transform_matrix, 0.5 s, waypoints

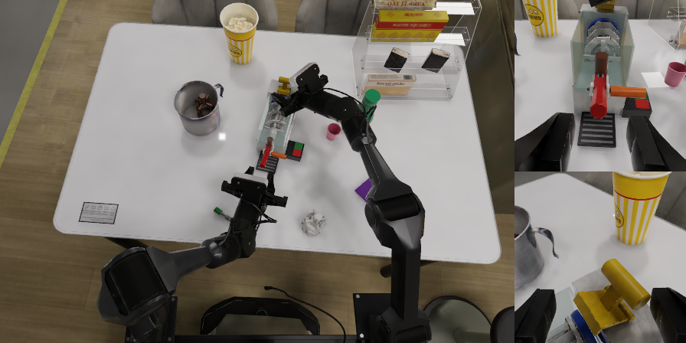R 591 -18 178, 62 64 -45, 72 -69 0, 66. L 347 42 145, 92 -19 -35, -21 -98 0, 35. Camera 13 40 978, 38 1 -92, 6 -100 1
right matrix: 0.316 0.721 0.617 0.591 0.324 -0.693 0.644 -0.018 0.892 -0.003 -0.452 0.178; gripper: 0.066
left matrix: 0.339 -0.207 0.918 0.347 -0.072 -0.978 -0.194 0.042 0.938 -0.001 -0.346 0.145; gripper: 0.035

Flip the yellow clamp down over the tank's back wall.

right matrix: 0.312 0.741 0.594 0.575 0.337 -0.671 0.660 -0.010 0.888 -0.005 -0.459 0.175
left matrix: 0.338 -0.208 0.918 0.347 -0.074 -0.978 -0.194 0.042 0.938 -0.002 -0.346 0.145; gripper: 0.034
